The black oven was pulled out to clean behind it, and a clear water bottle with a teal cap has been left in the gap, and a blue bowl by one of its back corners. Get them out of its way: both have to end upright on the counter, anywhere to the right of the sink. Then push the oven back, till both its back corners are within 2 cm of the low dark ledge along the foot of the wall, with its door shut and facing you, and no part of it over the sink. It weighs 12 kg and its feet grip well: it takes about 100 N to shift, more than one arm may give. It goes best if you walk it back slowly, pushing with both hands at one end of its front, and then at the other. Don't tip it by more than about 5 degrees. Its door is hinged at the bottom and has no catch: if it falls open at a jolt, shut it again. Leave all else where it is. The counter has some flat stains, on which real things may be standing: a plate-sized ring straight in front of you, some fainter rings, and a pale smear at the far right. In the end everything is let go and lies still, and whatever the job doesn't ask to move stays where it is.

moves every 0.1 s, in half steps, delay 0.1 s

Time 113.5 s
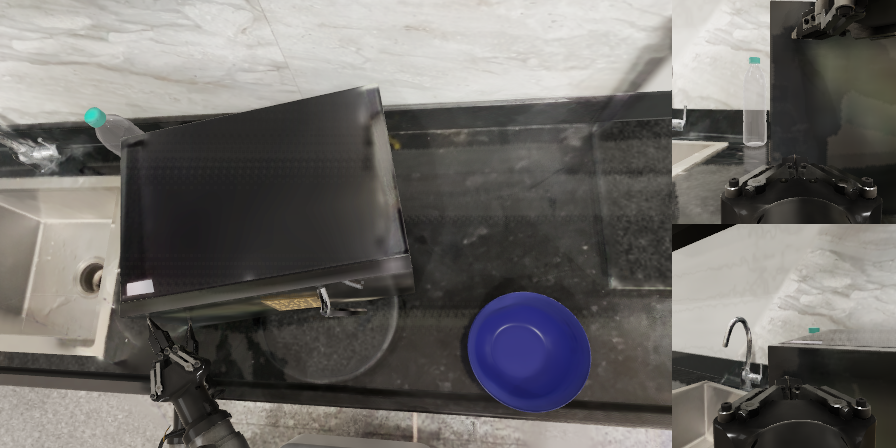C571 R393668266443499582582501557000e522693197 L394701266493501600600498507000e355721115

R507496515 L486494529
R509496517 L486494529
R512496519 L486494529
R512496523e505484508 L486494529
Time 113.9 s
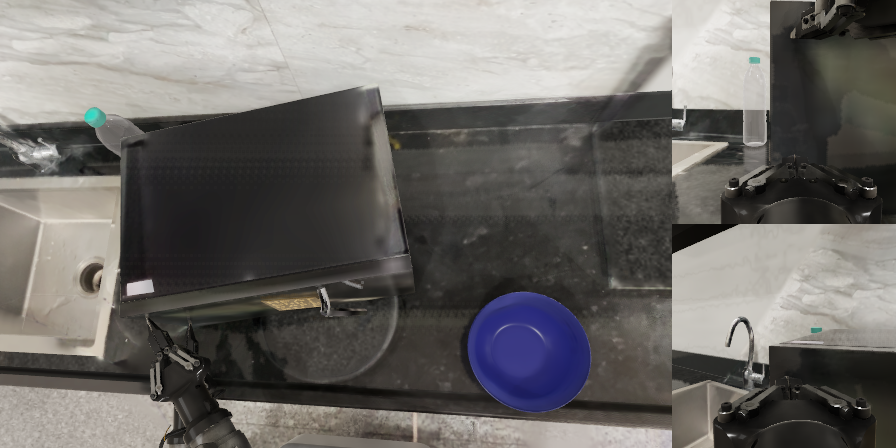C571 R392667266442500581581501558000e523692197 L394701266493501600600498507000e354721115

R512496523e503484510 L486494529
R512496525500506498500 L486494529
R512496525500508500500 L487494537e503510534
R512496527502508500500 L488490527
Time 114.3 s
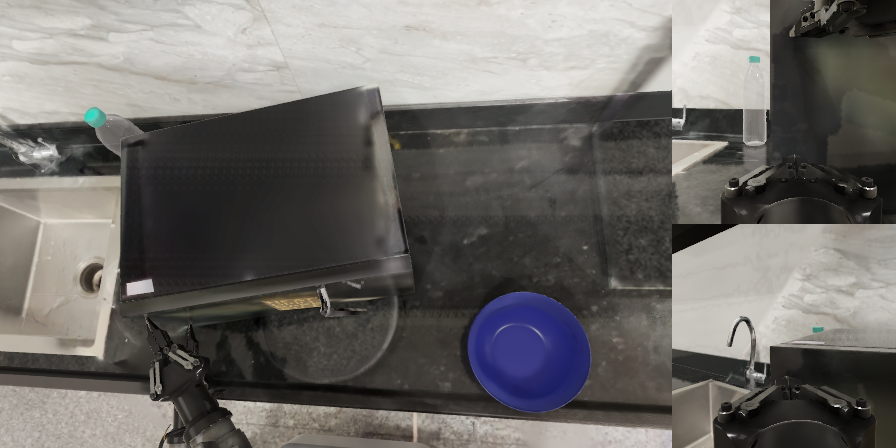C571 R393667267443500582582501557000e523691198 L394701266493501600600498507000e355721115

R508496519 L485492533e502508530
R508498521 L487492519
R505498518 L486492525e500504520
R506498520 L487492517
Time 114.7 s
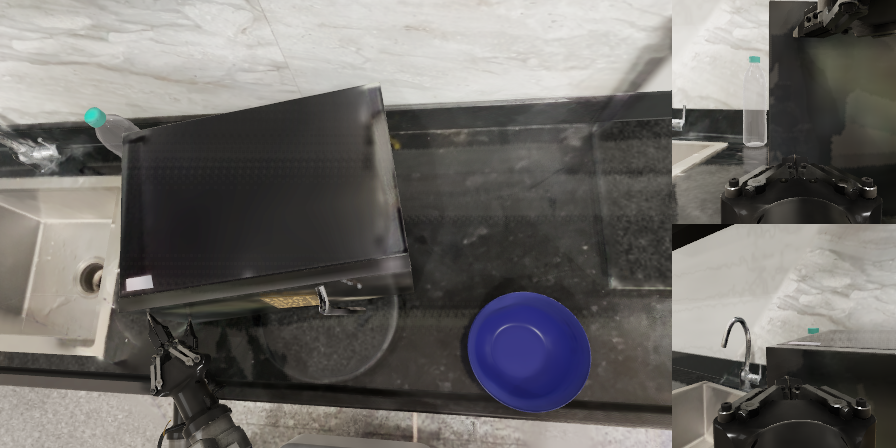C571 R393667268443500582582501557000e522690198 L394701267493501600600498507000e355722117

R503498518 L486490521e499504516
R503498518500506500500 L489492513
R505498518 L485488519e499504516
R506500520e497488508 L489492513
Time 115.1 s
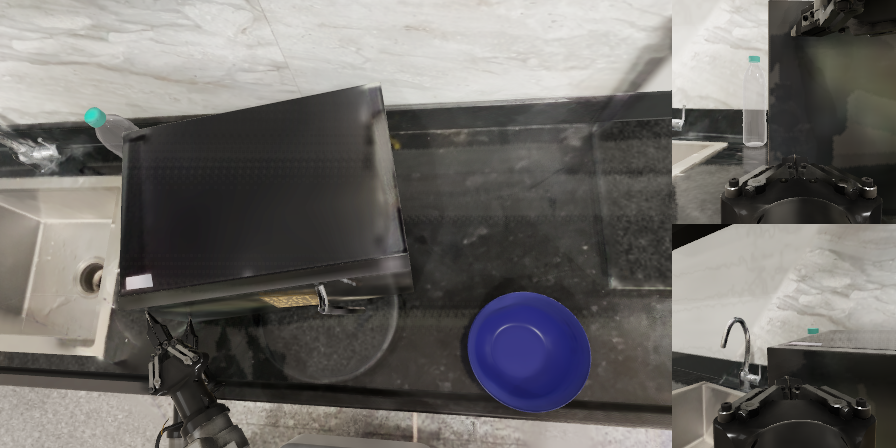C571 R392667268444500583583501556000e522690199 L393702268493501600600498507000e355722117

R507500515e501488508 L487490517e499502512
R507500511 L489492511
R507500508 L487490515e499502512
R506502504 L491492509
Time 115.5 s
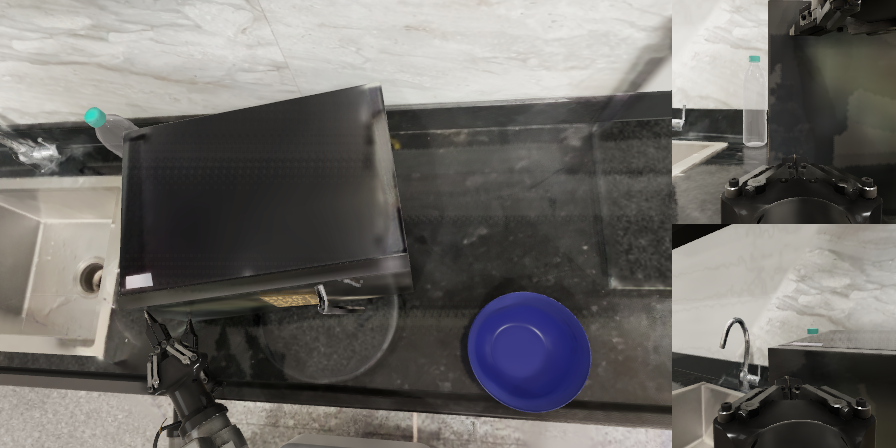C571 R392667269444500583583501556000e521689200 L393701268493501600600498507000e355722117

R504502500 L487490515e499502510
R502502496500500500500 L489492509
L487490513e499502510
L491492509
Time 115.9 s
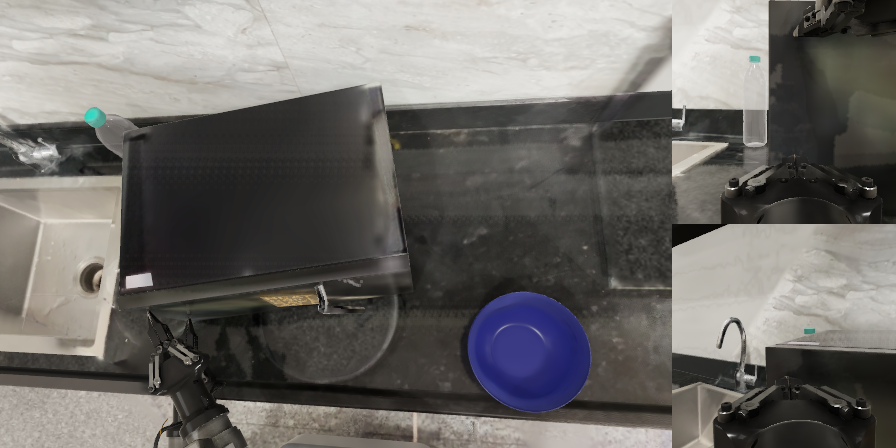C571 R393667269445500584584501555000e521690199 L393701268493501600600498507000e355722117

L489490513e499502510
L491492509
L489490513e499502510
L491492509
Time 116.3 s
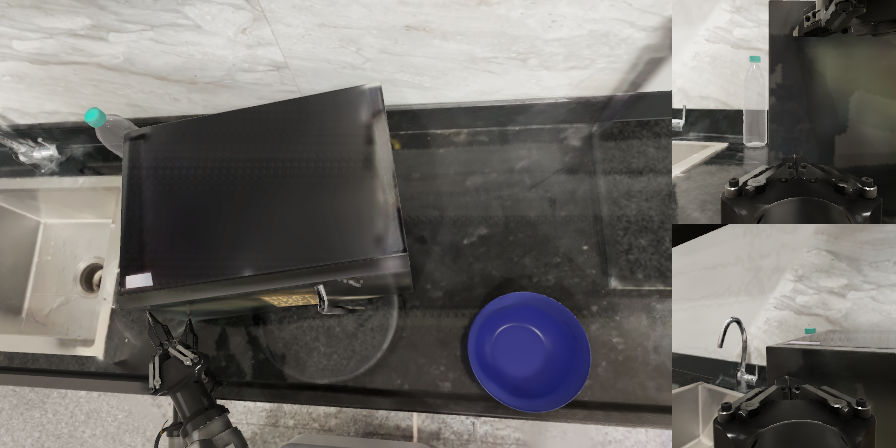C571 R393667268445500584584501555000e521690199 L393701268493501600600498507000e355722117

L489490513e499502510
L491492509
L489490513e499502510
L492492507
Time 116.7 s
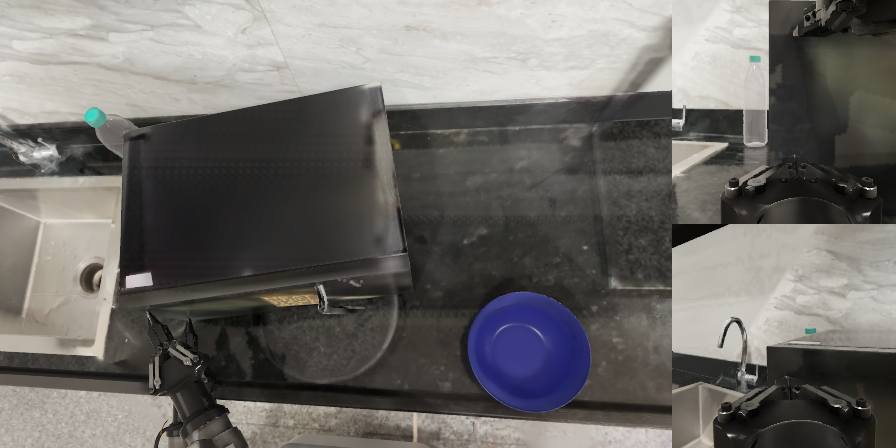C571 R393667268445500584584501555000e521690199 L393701268493501600600498507000e355722117

L489490513e499502510
L491492509
L489490511e499502508
L492494507
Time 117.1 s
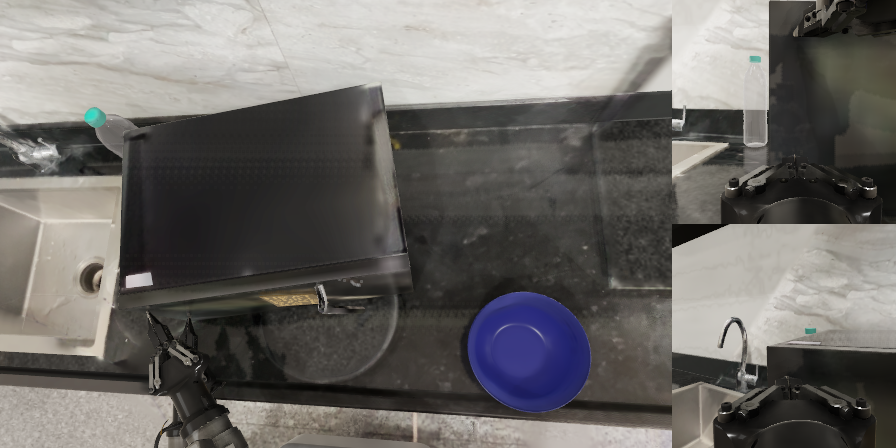C571 R393667268445500584584501555000e521690199 L393701269493501600600498507000e354722117

L492494507
L490494501502502502500
L489494493502506502500
L488494497
L490494501
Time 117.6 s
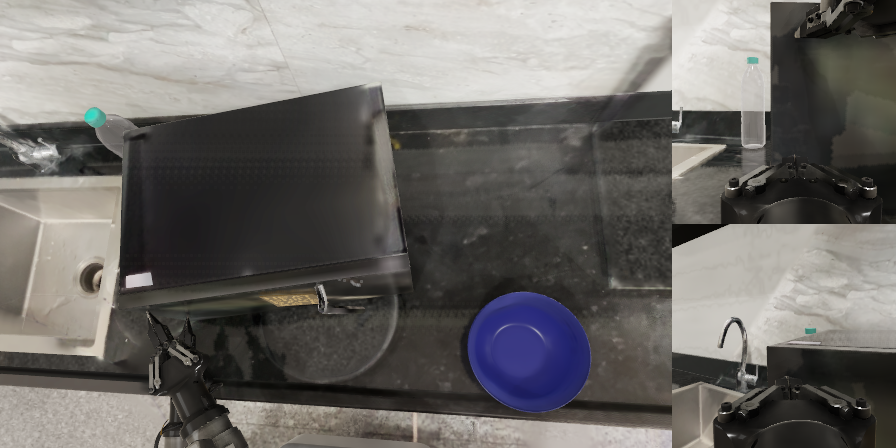C571 R393667268445500584584501555000e521690199 L392701268495500600600499505000e352721117

L496496504
L496496506
L497498508
L497498510
L495498512
L495498514
L493498517
L494498521
L492498523
L492498527
L490498531
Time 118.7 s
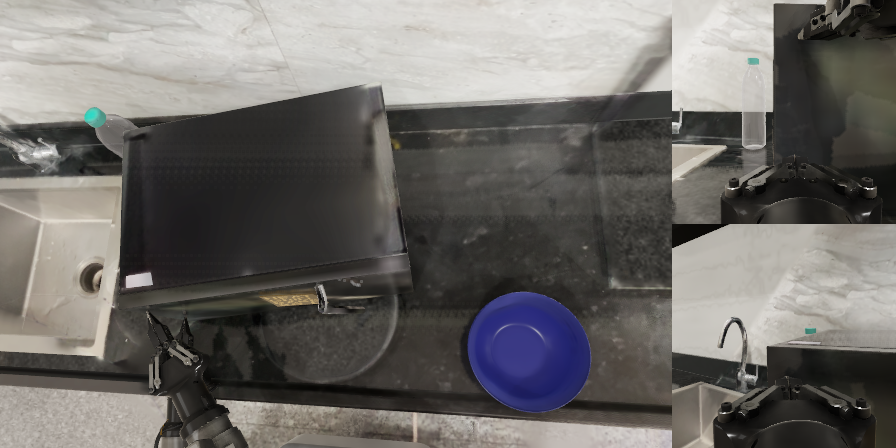C571 R393667268445500584584501555000e521690199 L392700269496500600600499504000e352720116

L491498533
L491498533
L491498533
L491498533
L491498533
L491498533
L491498533
L491498533
L491498533
L491498533
L491498533
L491498533
L491498533
L491498533
R500500504 L491498533
R502498506 L491498533
R503498510 L491498533
R505498512 L491498533
R505498512 L491498533
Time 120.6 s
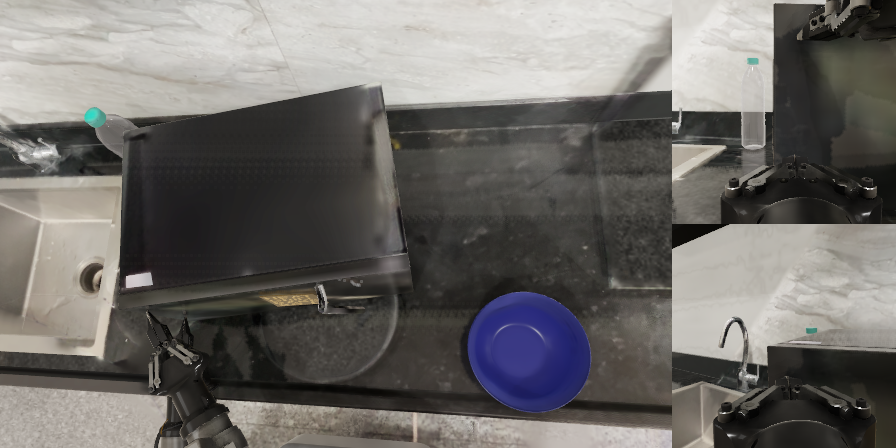C571 R392667269445500583583501555000e521689199 L392700269496500600600499504000e351720116

R505498512 L491498533
R507498513 L491498533
R507496517 L491498533
R510496519 L491498533
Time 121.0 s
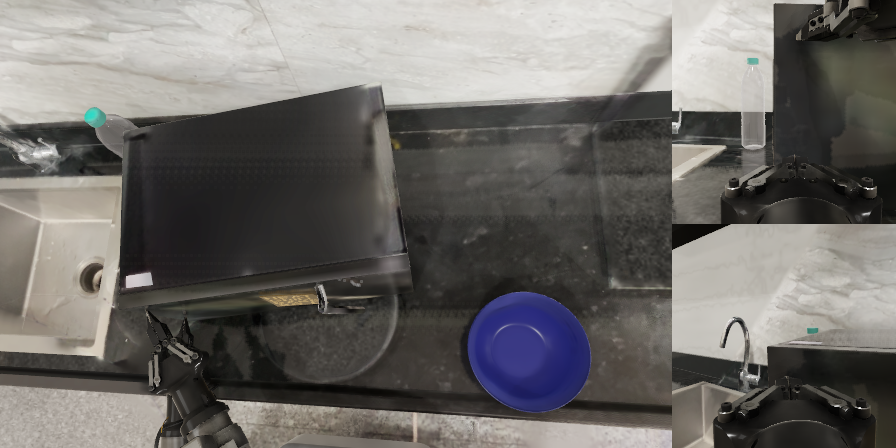C571 R392667269443500583583501557000e522689199 L392700269496500600600499504000e351720116

R512496521 L491498533
R512498523 L491498533
R512498523e504486506 L491498533
R512498525e505486508 L490498531
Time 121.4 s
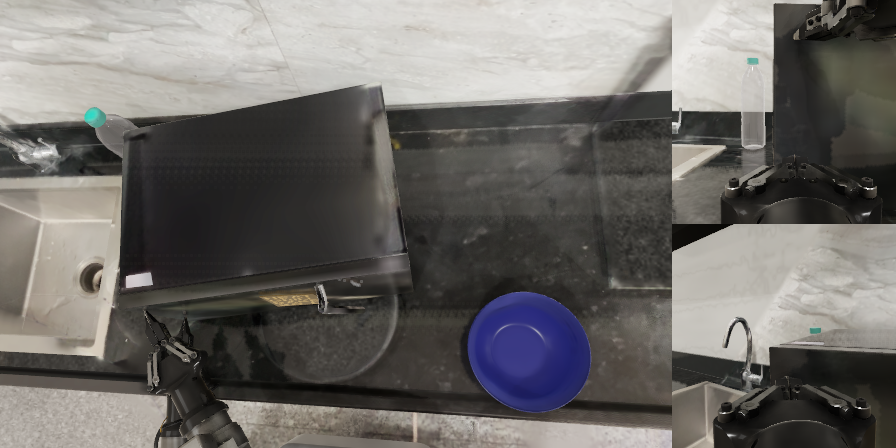C571 R391667269442500582582502558000e522689200 L392700265496500600600498504000e351720117

R514498525502506498500 L489500565e515524561
R516498527500506498500 L489494539
R512498523 L489492537e509512535
R512498523502506500500 L492494523
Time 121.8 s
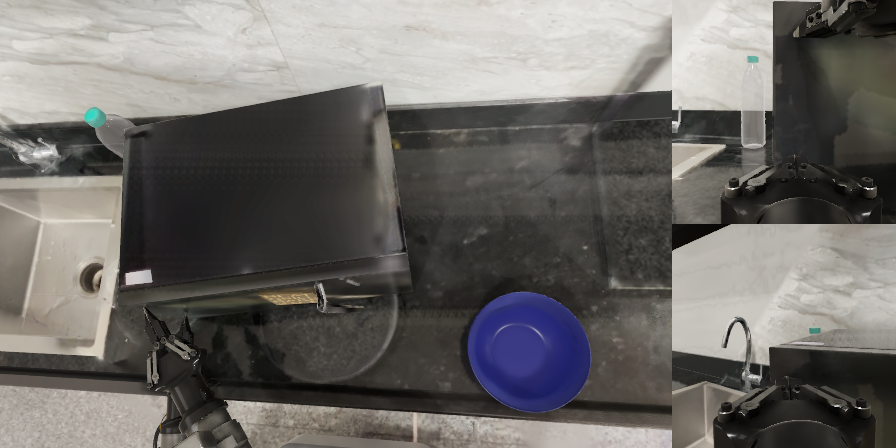C571 R391667270443500582582501557000e522687201 L392701269496501600600498504000e352720118

R510498519502506500500 L489492533e506510530
R510498521500506500500 L491494519
R507500517 L490494523e506508520
R508500519 L493494515
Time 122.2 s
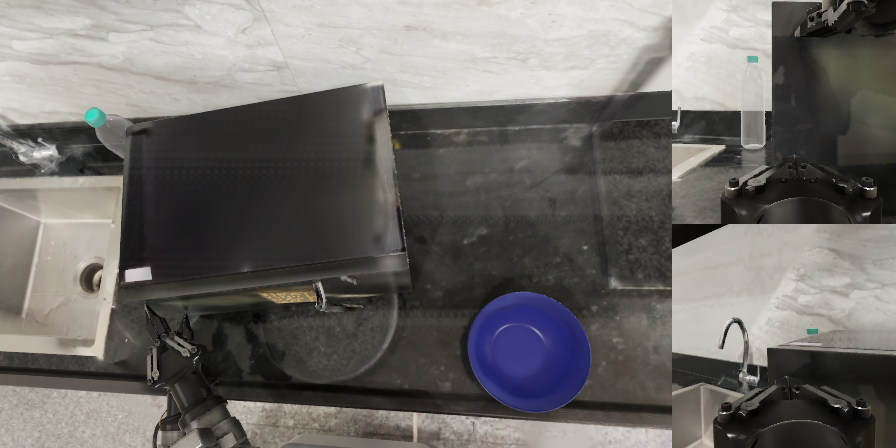C571 R391667271444500583583501556000e521687201 L392701270496501600600499504000e352721119

R507500517 L490492521e505508518
R508500519502506500500 L493494513
R508500519502506500500 L491492519e505506516
R509500515e499488508 L493494511
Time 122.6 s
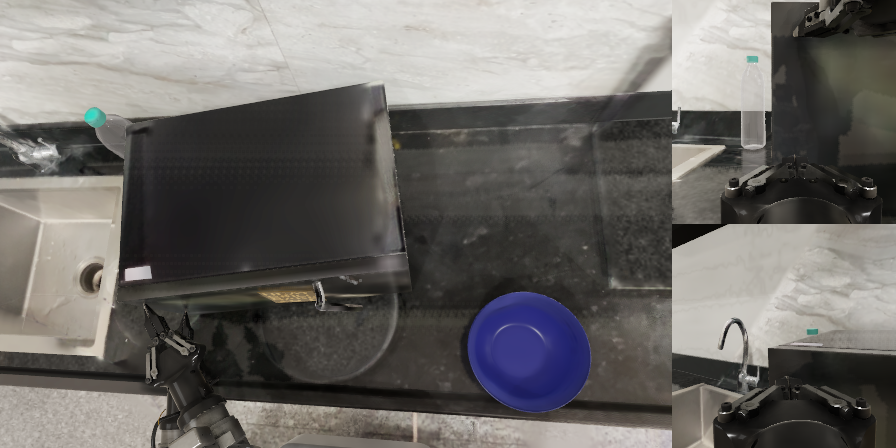C571 R391667272444499583583501556000e521687201 L391701271496501600600499504000e352721119

R511502509e502488506 L491492515e507506511
R508502505 L493494511
R508502503 L491492513e507506511
R506502500500500498500 L495494508
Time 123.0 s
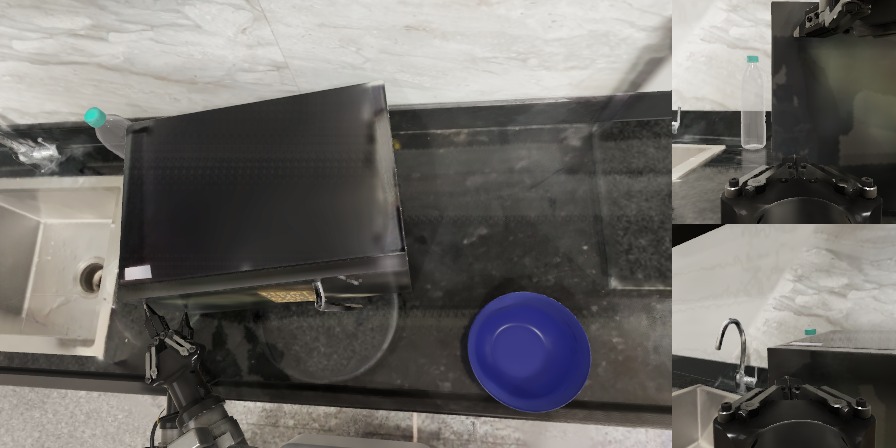C571 R391667272445499584584501555000e521686202 L391701271496501600600499504000e351721119

R504502496 L493492513e507506509
R502500496 L495494508
L493492513e509506509
L495496508e508504503
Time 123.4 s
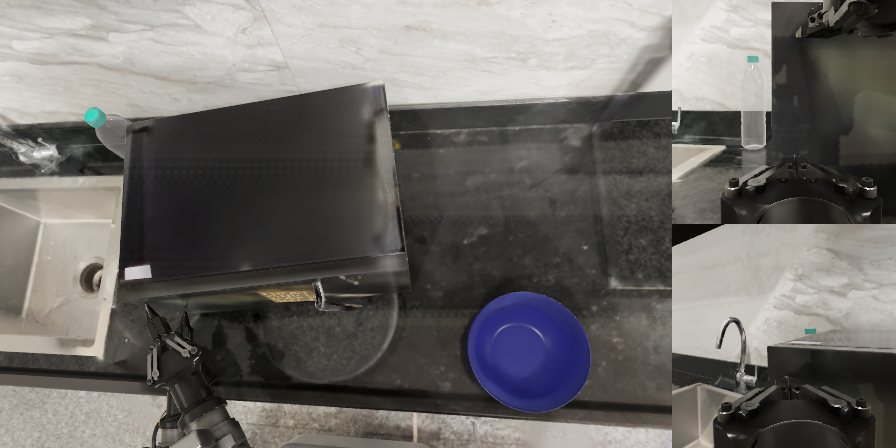C571 R392667271445500583583501555000e521686202 L392701271496501600600499504000e351721119

L491494511
L489492511e503504510
L491494507
L489492513e503504512
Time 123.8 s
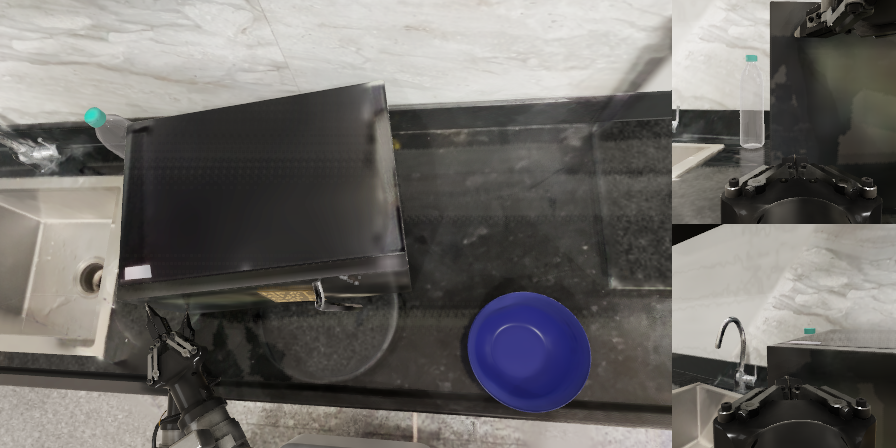C571 R392667271445500584584501555000e521686202 L392701272496501600600499504000e352721119

L491494509
L492494507
L492494507
L492494507
L492494507
L492494507
L492494507
L492494507
L491494509502500502500
L491494509502504502500
L491494513
L489494515
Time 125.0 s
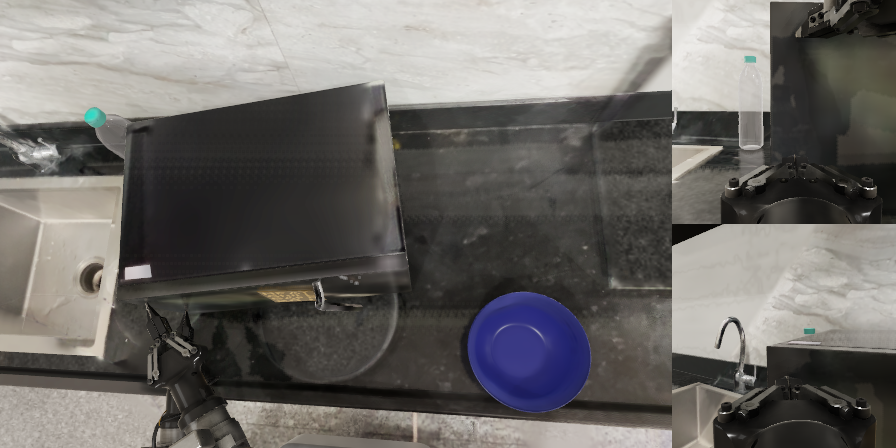C571 R392667271445500584584501555000e521686202 L391701272498500600600499502000e351720119

L489494517
L488494521
L488496523
L486494527
L486494529
L487494533
L486494531
L486494531
L486494531
L487494533
L487494533
L487494533
L487494533
L486494531
L486494531
L487494533
L487494533
L487494533
L487494533
R494502498 L487494533
R486504497 L487494533
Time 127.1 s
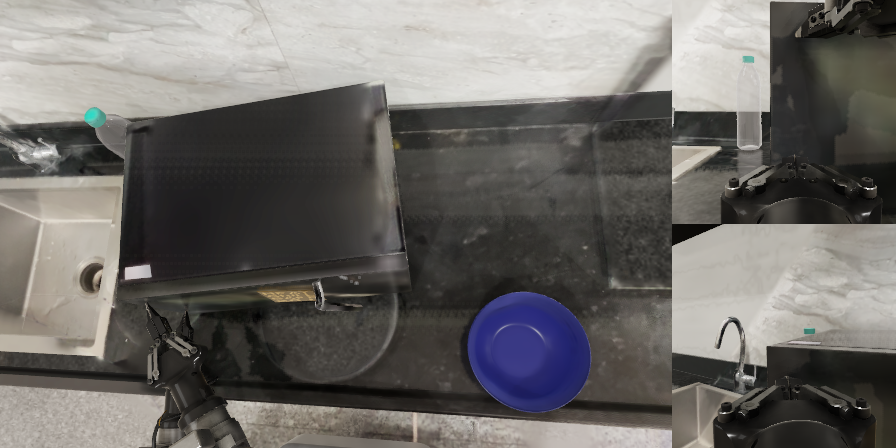C571 R391667271445500584584501555000e521686202 L391701272499500600600499501000e350720119

R490502501 L487494533
R501502508 L487494533
R507502511 L487494533
R509500511 L486494531
